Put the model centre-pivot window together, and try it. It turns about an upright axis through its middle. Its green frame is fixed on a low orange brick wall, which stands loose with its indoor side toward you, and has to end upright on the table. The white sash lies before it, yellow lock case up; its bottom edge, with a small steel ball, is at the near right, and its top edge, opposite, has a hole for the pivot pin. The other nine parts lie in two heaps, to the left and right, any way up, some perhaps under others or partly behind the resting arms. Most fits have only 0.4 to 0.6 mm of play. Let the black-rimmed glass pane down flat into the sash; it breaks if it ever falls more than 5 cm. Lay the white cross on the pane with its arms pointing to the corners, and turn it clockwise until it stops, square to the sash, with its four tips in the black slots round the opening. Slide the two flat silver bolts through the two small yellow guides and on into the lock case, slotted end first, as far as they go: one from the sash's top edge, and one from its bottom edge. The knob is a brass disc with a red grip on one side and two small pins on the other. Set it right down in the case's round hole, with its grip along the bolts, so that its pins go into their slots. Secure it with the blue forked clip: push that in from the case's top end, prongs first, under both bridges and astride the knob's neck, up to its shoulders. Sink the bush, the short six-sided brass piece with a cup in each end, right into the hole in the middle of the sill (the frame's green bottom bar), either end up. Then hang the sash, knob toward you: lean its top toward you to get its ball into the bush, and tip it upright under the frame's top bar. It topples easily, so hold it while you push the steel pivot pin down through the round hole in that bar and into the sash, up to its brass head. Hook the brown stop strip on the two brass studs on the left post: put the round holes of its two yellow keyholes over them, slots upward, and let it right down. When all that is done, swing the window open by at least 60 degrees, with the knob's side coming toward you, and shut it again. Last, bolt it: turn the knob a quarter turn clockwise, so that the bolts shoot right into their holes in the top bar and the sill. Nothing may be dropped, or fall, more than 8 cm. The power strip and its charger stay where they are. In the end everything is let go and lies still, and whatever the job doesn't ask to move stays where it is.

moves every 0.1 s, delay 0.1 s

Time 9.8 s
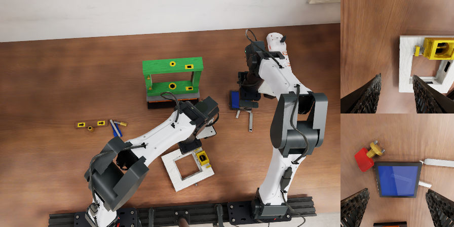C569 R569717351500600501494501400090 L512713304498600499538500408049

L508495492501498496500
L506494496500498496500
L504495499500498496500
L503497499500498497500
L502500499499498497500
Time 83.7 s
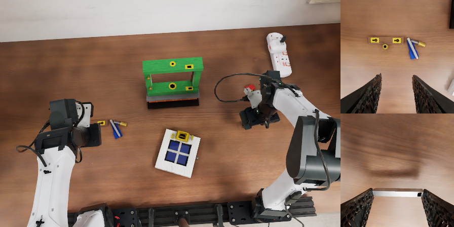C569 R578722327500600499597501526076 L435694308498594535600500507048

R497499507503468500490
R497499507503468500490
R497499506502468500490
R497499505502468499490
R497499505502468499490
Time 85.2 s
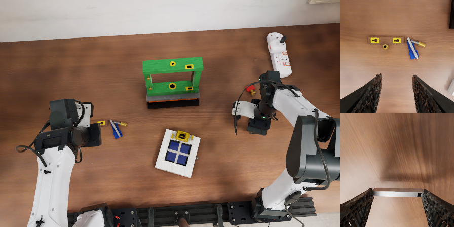C569 R577723327500600499522501598076 L435694308498594535600500507048

R498498506502468499490
R497498506502468499490
R497498506502468500490
R497499506502468500490
R497500506502468500490
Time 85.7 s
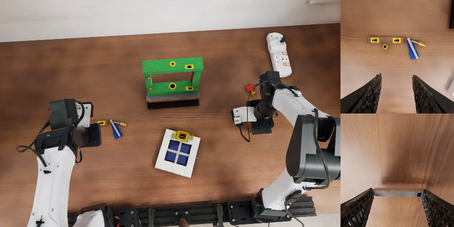C569 R577723327500600499487501599076 L435694308498594535600500507048

R497503506502475500490
R497506505502483500490
R497507504501489500490
R497507503501493500490
R497507504501495500490
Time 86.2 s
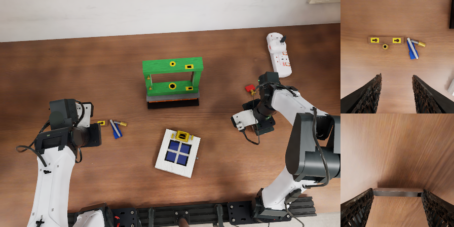C569 R577725328500600500466500594076 L435694308498594535600500507048

R497506504501496500490
R497504504501497500490
R497501504502497500490
R497501504502497500490
R497501503502497500490
R497501503502497500515
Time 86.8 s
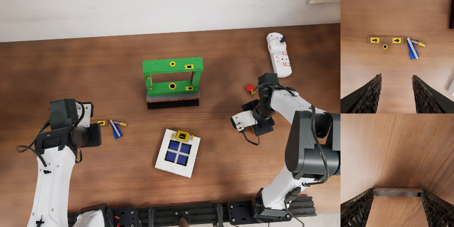C569 R577727328500600500465500594076 L435694308498594535600500507048

R497501503502497500515
R497501502501497500511
R498502499499497499500
R498502499499497499500
R498502499500497499500
R499502499500497499500
R499502498
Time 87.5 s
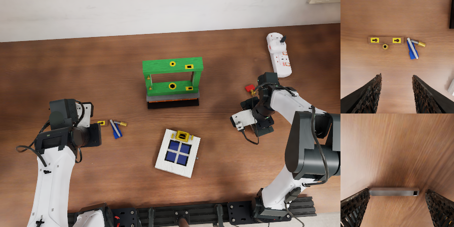C569 R577726329500600502464498593089 L435694308498594535600500507048

R499502498
R499502499
R499502498
R499502499
R499502498
R500502498
R500502498
R500502499
R500502499
R500502499
R500502499
R500484504502500500500
R500466509504500500500
R502469507505508501492
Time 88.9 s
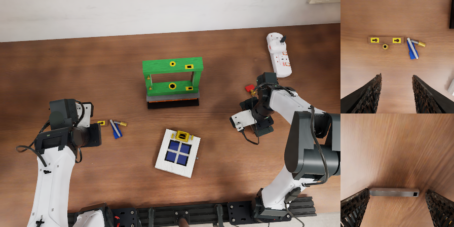C569 R577726328500600499463501593089 L435694308498594535600500507048

R503472512510516502492
R503475512511523503484
R503479507509527503484
R503481505508529504484
R502481506509530505484
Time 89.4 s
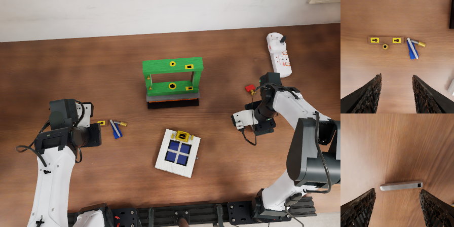C569 R577722326501600500476500597069 L435694308498594535600500507048

R501482506509531505484
R500483506509531506484
R499484505508530507484
R499484505508530507484
R499484505508530507490
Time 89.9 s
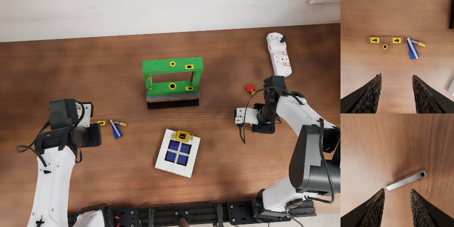C569 R579721324500600503509497600039 L435694308498594535600500507048

R499484506508530507500
R499483506508530507500
R499482507508530508500
R499481507509531508500
R499481507509531508500
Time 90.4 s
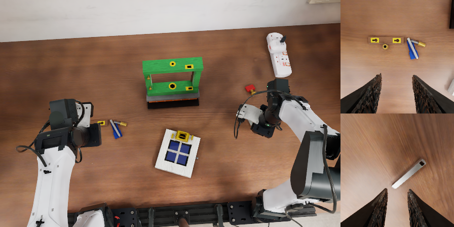C569 R580720322498600506544496590030 L435694308498594535600500507048

R498481506509530508500
R498481507509530508500
R499481507509530509500
R499481507508530509500
R499481507508530509500
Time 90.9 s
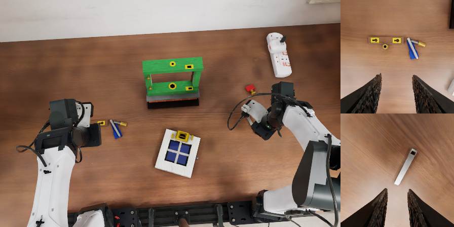C569 R580718320497599510572495570030 L435694308498594535600500507048

R499482507508530509500
R499488507508526508500
R498493509508522508500
R497496509507517507500
R497494509506513506500
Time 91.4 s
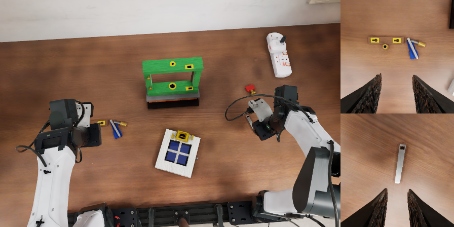C569 R581718319495599514588497547030 L435694308498594535600500507048

R497494509506509505500
R497496510506506504500
R496498510505504504500
R496498509504502504500
R496497509504502504500
